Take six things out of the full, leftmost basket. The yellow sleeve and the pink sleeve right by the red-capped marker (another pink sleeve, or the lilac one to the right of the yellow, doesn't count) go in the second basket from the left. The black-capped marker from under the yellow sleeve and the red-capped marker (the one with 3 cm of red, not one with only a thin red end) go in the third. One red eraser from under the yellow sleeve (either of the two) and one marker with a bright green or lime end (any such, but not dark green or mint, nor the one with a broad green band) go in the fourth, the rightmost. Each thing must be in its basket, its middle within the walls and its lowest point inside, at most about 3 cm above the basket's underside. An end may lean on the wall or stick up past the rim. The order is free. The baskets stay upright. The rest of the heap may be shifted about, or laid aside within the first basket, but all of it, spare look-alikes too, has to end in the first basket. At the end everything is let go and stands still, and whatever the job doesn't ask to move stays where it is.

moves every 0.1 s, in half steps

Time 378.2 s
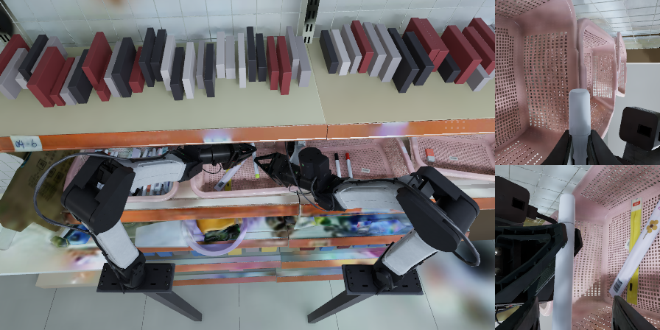C556 R505680371421530554541591510046 L503679382586537536538408504011

R479488502504504504500
R477492500
R482490502
R487486504504504504500
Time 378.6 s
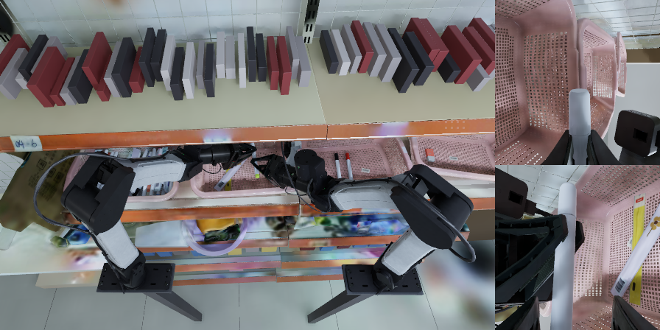C556 R503681370421530554541591510046 L503679382586537536538408504011

R492484506504502504500
R493484504
R493484504
R493486504
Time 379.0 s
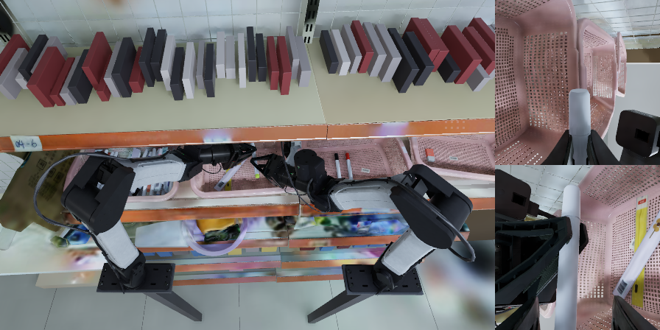C556 R503680371421529555540591510046 L503679382586537536538408504011

R494488503
R496494501501502501460
R499498499500502500460
R500500500500502500474
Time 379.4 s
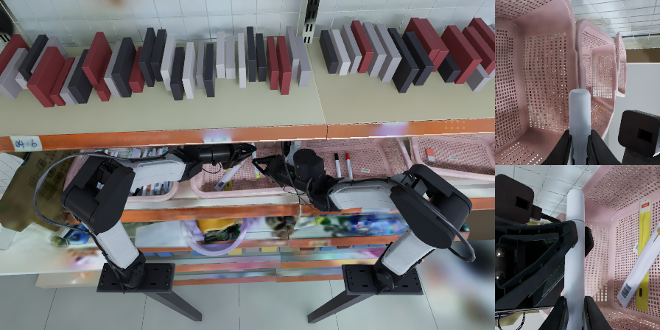C556 R502679371422528556540591510011 L503679383586537536538408503011

R499496499501498499490
R497498497503498500490
R497498497503498500490
R497498497
R497498497
R499498499
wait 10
L500504497499502499522
L500504497499502499522
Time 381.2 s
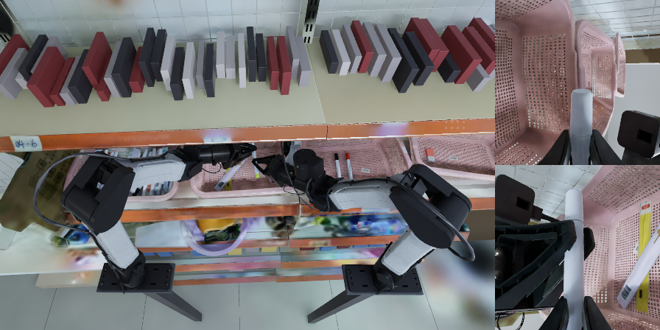C556 R502678371422527556540591513011 L503679382586536536538407504023

L500504497500502500517
R504508499492502500490 L500504500
R506514500489504497490 L499504501506502503500
R506514500489504497490 L499504501506502503500
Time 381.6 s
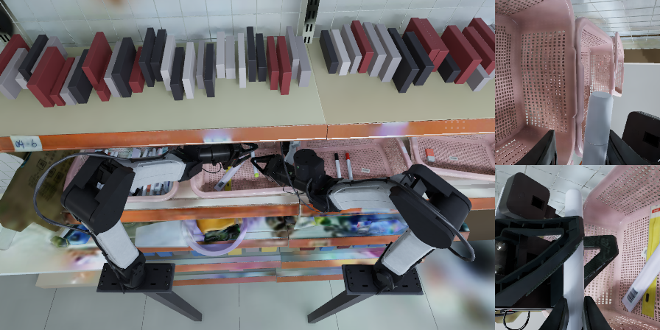C556 R501677371421525556539591515011 L503679382586536535537407505031

R506514500490504499490 L476496490
R506508500492502500490 L453486482
R504504501 L429480470
L422472463
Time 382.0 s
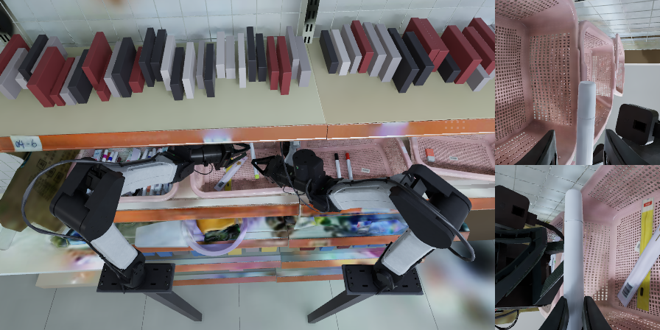C556 R502679371422528555540591511011 L496677380586536537537407504031

L430478463
R533498504501502496490 L457494469
R561498506503502489490 L480506478497504503500
R558498504504502490490 L494512483497504503500
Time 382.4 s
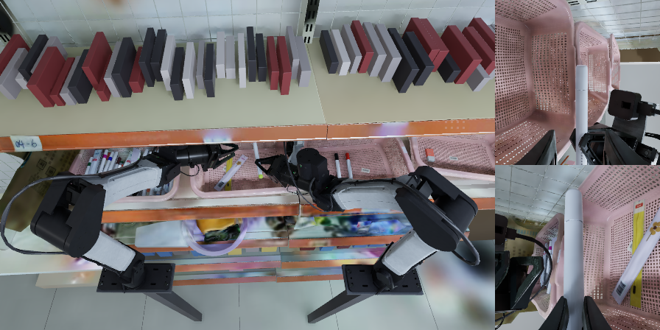C556 R507679372423529557541591509011 L489674378586535537537407503031

R567502503505500486490 L496510487
R571512499505498480490 L496506490
R585520496504498476490 L494504492
R566516495505498480490 L494502492
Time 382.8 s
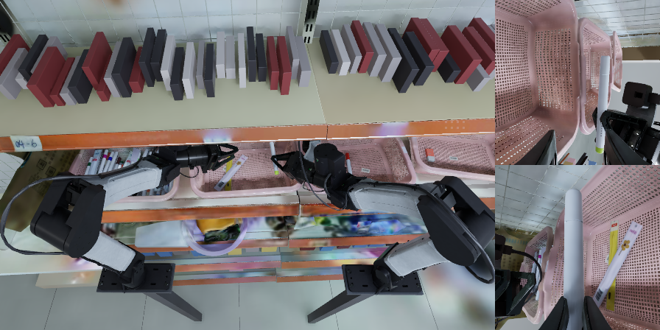C556 R519678374427533560547588510011 L488675376586536536537407504031

R564516492504496479490 L496500493
R568520494503496477490 L497500497
R583520495501496476490 L496500499
R566518495503496480490 L497502500
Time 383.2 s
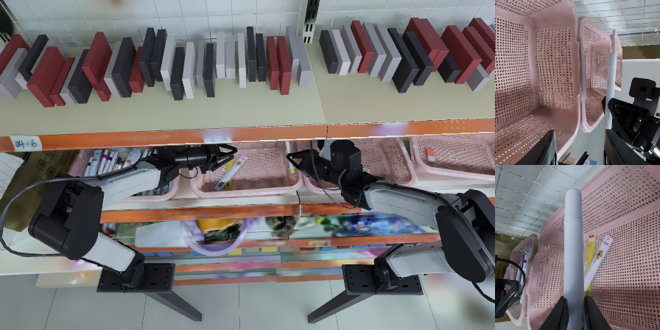C556 R530677375431537562554583510011 L488675376586536536537407503031

R562520491501494479490 L497502500
R566526489500494477490 L499500499
R582522493500496475490
R565520494500496480490
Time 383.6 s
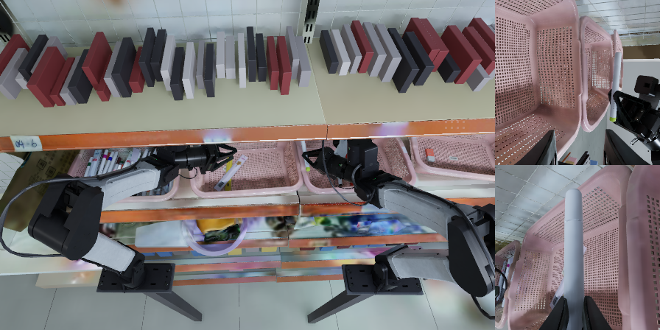C556 R543678377436543564561579509011 L487675376586536536537407503031

R559520491500494480490 L499498499
R564518492500494477490 L496500499
R579512496501496476490 L496500499
R559504496503496480490
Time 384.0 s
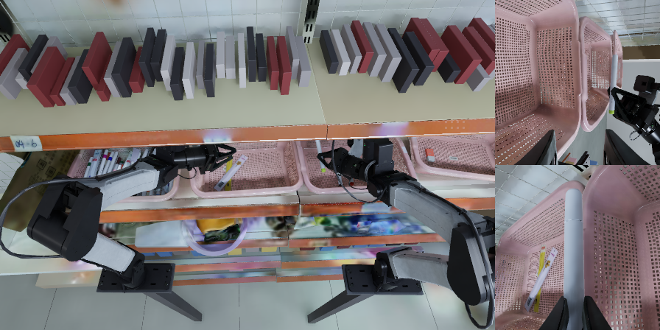C556 R555681377442550565569573505011 L487675376586536536537407503031

R554498499504494482490
R559496502504492482490 L499500499
R575492506504494479490
R557492505505494483490
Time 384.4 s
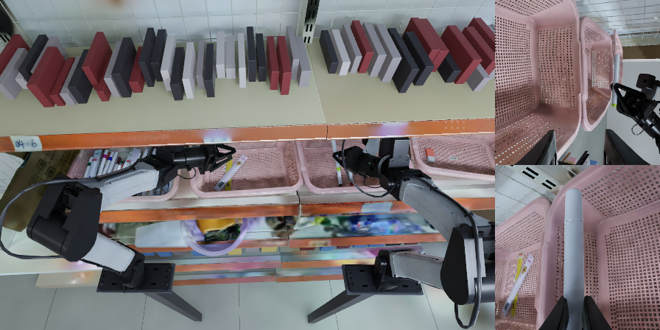C556 R565681378448554566574568503011 L487675376586536536537407503031

R551494502504492482490 L499500499
R557498499503492480490
R575496506503496477490 L497500497
R557496505503494483490
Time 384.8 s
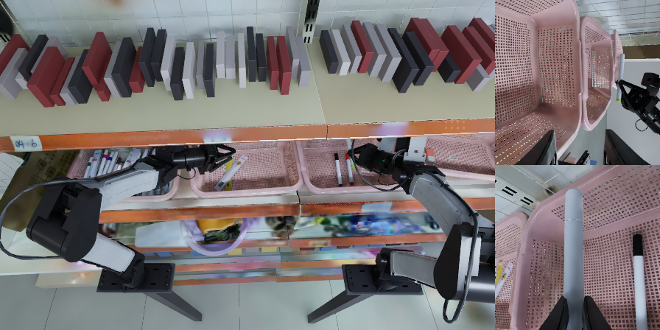C556 R578680380455557569580560502011 L486675375586536536537407503031

R552504504500492483490
R559506502498492482490 L497500500
R574504508500494480490
R557500505501496484490
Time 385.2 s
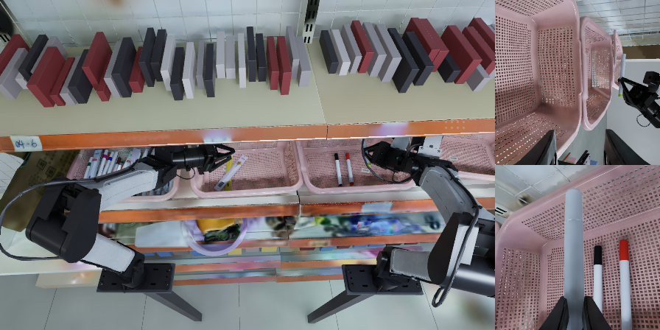C556 R590680382462561569585553500011 L486675375586536536537407503031

R554502505500494483490 L499500499
R559504505500494483490
R577502510500496480490 L497498500
R558502506501494484490 L497498500
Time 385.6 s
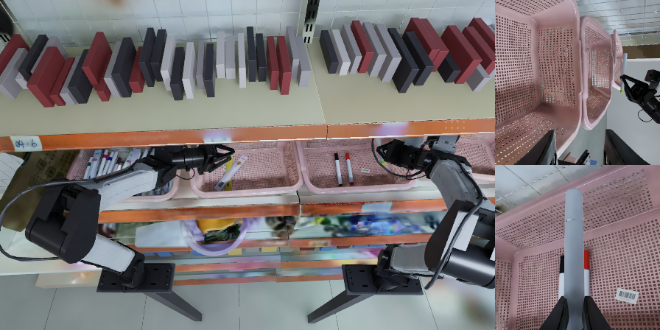C556 R601680383469564570589545498011 L486674375586536536537407503031

R552502506500492483490
R559502508500494483490 L499500499
R575502512500496480490 L499500499
R559502508501496484490
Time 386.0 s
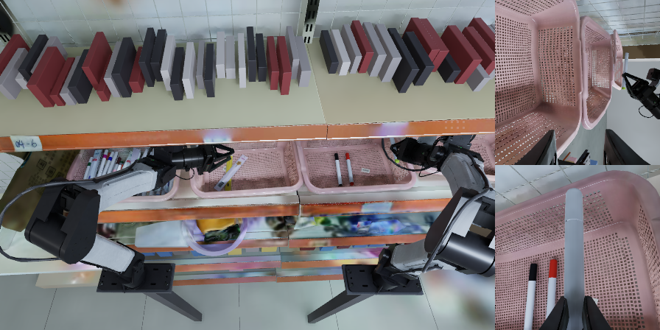C556 R612680385475567570593538497011 L486674375586536536537407503031

R557506508500496483490 L497500500
R564508509500496483490 L496500499
R582508513500500480490 L497500497
R567506509500500483490
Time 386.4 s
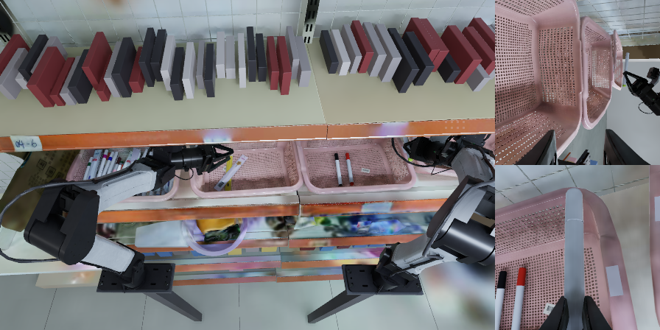C556 R623680386482568571595531495011 L485674375586536536537407503031

R564508509500498483490 L499500499
R569512512500498483490
R584514517500500480490 L499500499
R567514512498500484490
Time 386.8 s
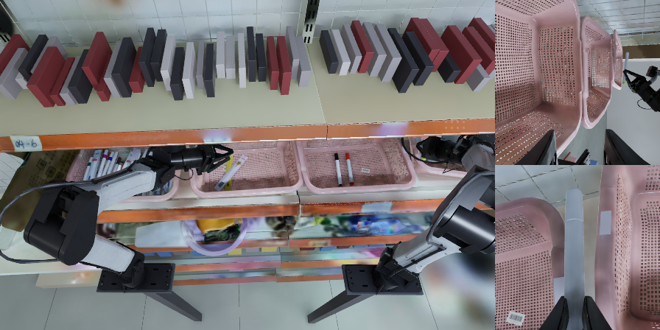C556 R634682388488569571597524493011 L485674375586536536537407503031

R565514513500500483490 L497500500
R571514516501500482490 L497500500
R587518520503502480490 L496500499
R571516516503502483490
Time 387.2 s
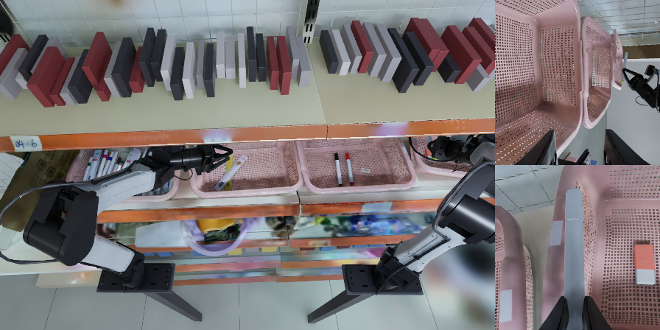C556 R645684389495570571598517491011 L484674375586536536537407503031

R572516517503502483490
R575514520504502482490
R589518526504502479490 L499500499
R568516519503502483490
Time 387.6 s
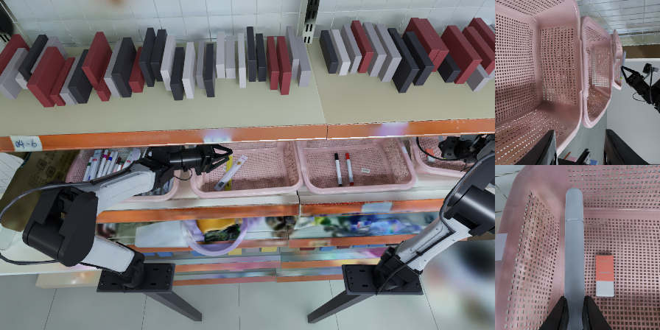C556 R656687392501569572599510488011 L484674374586536536537407503031

R568526519498502484490 L497500500
R568532522497500486490 L497500500
R571538525497500486490 L497500500
R564558523491500489490 L497500497
